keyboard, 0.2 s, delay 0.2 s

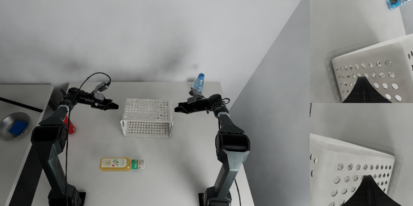R 132 839 524, -72 66 22, 69 69 21, 0. L -195 833 536, 76 62 19, 65 -72 -25, 0. Camera 959, 1 83 56, 100 -2 0

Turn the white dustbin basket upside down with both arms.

L> w1
